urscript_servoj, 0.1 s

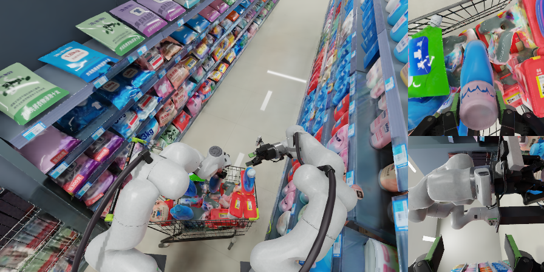R joints -33 54 21 -83 46 69 -46, 540 -210 1190, -41 91 -1, 0 -1 -100, 88. L joints -22 40 -9 -113 17 160 -19, 545 -48 976, 13 -6 -99, -40 -92 1, 53. Camera -77 6 2151, 63 3 -78, 7 -100 2
servoj([-0.5831, 0.9507, 0.3600, -1.4494, 0.7957, 1.2102, -0.8077]) # right
rq_move(0) # right
servoj([-0.3779, 0.6909, -0.1486, -1.9808, 0.2895, 2.7932, -0.3318]) # left
rq_move(101) # left

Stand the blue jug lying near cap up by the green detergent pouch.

rq_move(1) # right
servoj([-0.4247, 0.8160, -0.0987, -1.9096, 0.3052, 2.8571, -0.3647]) # left
rq_move(218) # left
